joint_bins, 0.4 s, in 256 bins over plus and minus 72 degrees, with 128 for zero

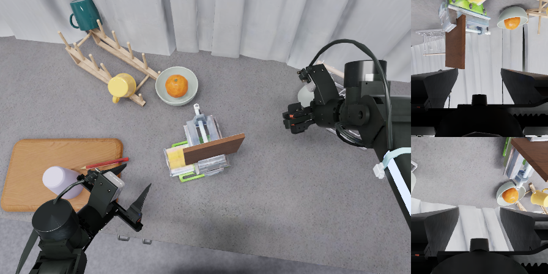R joints -3 98 80 -44 -22 -12, 421 -213 280, 43 36 -83, -30 92 24, 54. L joints 2 58 16 20 35 18, 296 153 243, 73 -59 -35, 64 77 5, 71. Camera 141 -2 886, 36 -1 -93, -4 -100 -1

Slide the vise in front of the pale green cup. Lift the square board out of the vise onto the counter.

138 194 196 87 106 130 103 126 177 150 141 156 149 161
